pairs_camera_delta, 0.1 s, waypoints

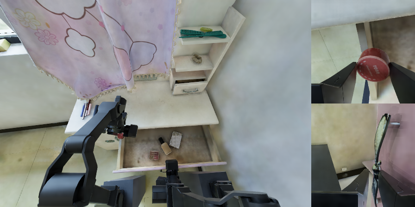R 87 394 615, -1 14 99, -7 -99 14, 8. L -196 173 603, -14 63 77, 99 16 5, 32. Camera 640, 0 -53 -85

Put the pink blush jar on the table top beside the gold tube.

R: position x=+0 y=-1 z=+0 rotation rx=-0.2 ry=-0.5 rz=-0.2 grip=-5 | L: position x=-31 y=-57 z=+16 rotation rx=+0.4 ry=+11.0 rz=+17.6 grip=-31
